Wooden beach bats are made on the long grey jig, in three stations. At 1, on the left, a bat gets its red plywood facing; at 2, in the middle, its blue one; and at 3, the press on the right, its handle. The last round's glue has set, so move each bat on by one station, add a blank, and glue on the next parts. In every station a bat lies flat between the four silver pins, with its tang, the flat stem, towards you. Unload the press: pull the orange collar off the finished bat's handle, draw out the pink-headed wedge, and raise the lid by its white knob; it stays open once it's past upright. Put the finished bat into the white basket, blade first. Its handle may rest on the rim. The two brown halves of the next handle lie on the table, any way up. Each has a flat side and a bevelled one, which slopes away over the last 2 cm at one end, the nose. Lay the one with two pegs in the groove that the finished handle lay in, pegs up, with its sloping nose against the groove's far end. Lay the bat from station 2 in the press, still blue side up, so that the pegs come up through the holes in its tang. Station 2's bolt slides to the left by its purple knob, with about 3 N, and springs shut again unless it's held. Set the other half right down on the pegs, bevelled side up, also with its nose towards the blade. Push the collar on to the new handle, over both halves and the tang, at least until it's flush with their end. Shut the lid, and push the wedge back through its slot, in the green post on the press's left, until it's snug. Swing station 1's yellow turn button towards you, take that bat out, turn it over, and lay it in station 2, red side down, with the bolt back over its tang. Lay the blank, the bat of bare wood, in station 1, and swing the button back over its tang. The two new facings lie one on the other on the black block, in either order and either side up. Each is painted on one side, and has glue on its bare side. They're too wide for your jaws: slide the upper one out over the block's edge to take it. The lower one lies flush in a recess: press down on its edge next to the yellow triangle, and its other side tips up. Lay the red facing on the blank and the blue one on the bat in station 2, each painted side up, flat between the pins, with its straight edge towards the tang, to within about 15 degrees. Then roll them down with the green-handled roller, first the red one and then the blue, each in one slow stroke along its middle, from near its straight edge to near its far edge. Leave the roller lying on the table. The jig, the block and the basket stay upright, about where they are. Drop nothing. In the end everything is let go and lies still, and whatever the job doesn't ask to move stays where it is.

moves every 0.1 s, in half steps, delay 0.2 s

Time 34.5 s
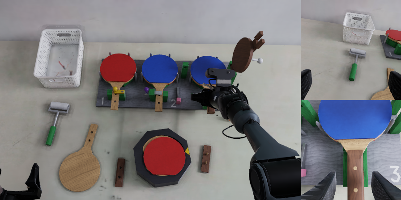C562 R549716368498583556600505496043 L409694304499529596599489504100

R499526512500496496500
R499524516
R499522516
R499522516
R499522516
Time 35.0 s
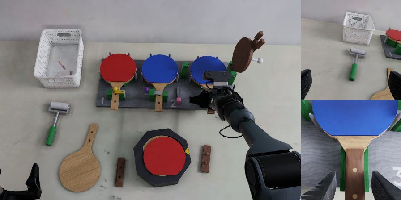C562 R549721369500584554600502497043 L409694304499529596599489504100

R501516512
R501512510
R501508508
R500508506
R500508506
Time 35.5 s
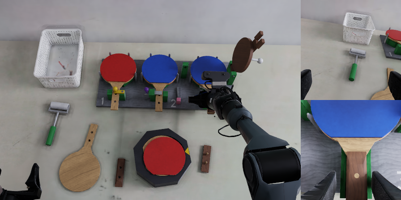C562 R548723371499584554600503497043 L409694304499529596599489504100

R500508504
R500506504
R500504502
hold
hold
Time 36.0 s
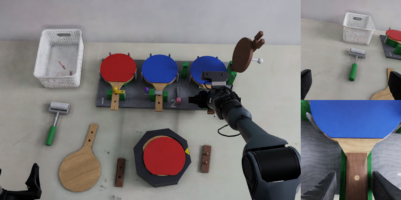C562 R548724371500584555600502498043 L409694304499529596599489504100

hold
hold
R504500502500502498500
R508498503
R506498502
R504500500
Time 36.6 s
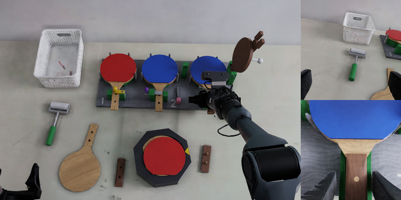C562 R549724371500584555600501498043 L409694304499529596599489504100

R504502498
R504502498
R504502496
R504502496
R504502496
R504502496
R504502498
R504502498
hold
R502500500500500500460
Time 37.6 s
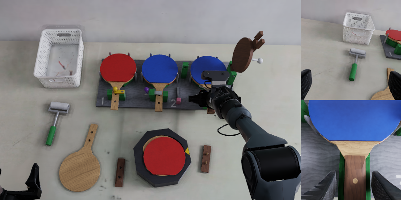C562 R549724372501584555600501498043 L409694304499529596599489504100

R500500500500500500460
R500500498500500500471
R500500500500500500476
R500500500500500500476
R500500500500500500476
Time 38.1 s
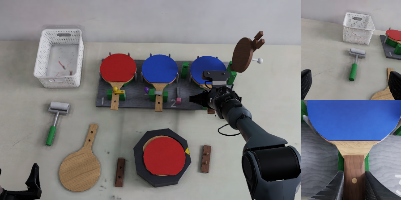C562 R549724372501584555600501497024 L409694304499529596599489504100

R500492498502500500490
R500484498
R500472500506500500490
R500462500508500501490
R499446508514500501490
R499430514518500503490
R499408520522500503490
R500388526528500504490
R500402524526500504490
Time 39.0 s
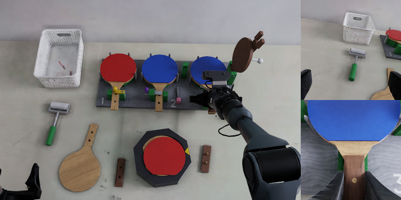C562 R549722371501583556600500498024 L409694304499529596599489504100

R499428522520500503490
R495458518512500503490
R493468516510500503490
R495468516510498501490
R495470514510500503490
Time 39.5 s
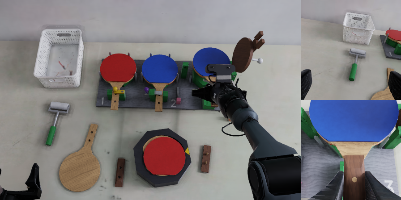C562 R550712373501579562600501497024 L409694304499529596599489504100

R495474512510500501490
R495478510508500501490
R495486508
R496492504
R496498500
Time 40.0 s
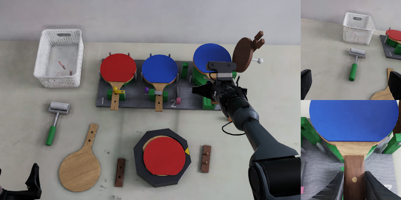C562 R550709374501577564600502497024 L409694304499529596599489504100

hold
hold
hold
hold
R482486499500502506490 L513486515503510510460
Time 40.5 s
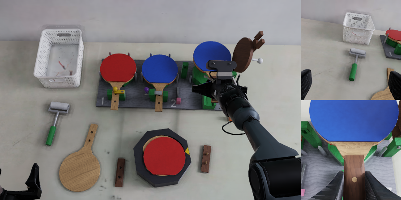C562 R550708375501576566600502497024 L409694304499529596599489504100

R462470499501504512490 L528472530505520520460
R436466500497508518490 L535462542508524524460
R420468501495510522490 L537454544512524525478
R420478499493510522490 L533458540512522523491
R420486497491510523490 L533462540509520521500
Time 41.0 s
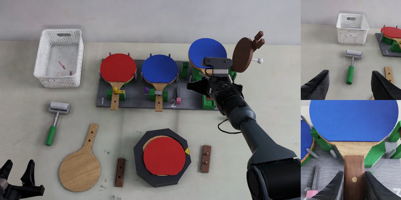C562 R543704376498575566600507496024 L412692308505530595600498496051

R418490495489512523490 L533466540509520521500
R416496496487512523490 L535464542509520521500
R415498494485512523490 L537466544511520521500
R413500494485510523490 L539468546512520523500
R415498494487510523490 L541470545512520523500
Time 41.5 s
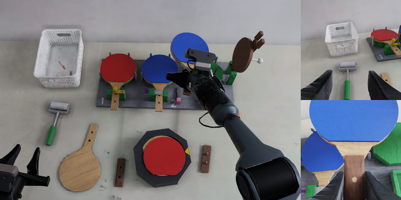C562 R526698376490575565597522489024 L418687315513527595598512483046

R413498492487512523490 L541472547512518523500
R413498492487512523490 L541474549511516519500
R413498492487512523490 L541474549513516519500
R415498490487510523490 L543476551513516519500
R415498488487510523490 L546478553513516519500
